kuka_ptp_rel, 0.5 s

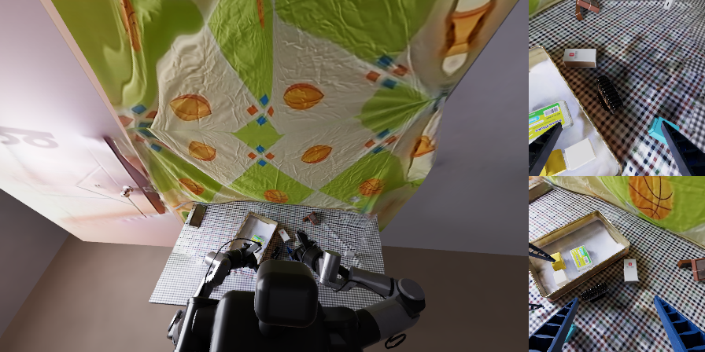R joints -42 -76 48 -144 147 -58 143, 377 -115 268, 61 38 -70, 56 -83 3, 79. L joints -3 23 -12 -115 -124 -63 -50, 356 56 135, 41 -68 -61, -84 -55 5, 101. Camera -62 17 1338, 63 4 -78, 7 -100 1

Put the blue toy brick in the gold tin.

R: GRIP(80.0)
L: PTP_REL {A1 -16.19, A2 8.48, A3 -21.49, A4 4.09, A5 -0.28, A6 -5.23, A7 -2.07}
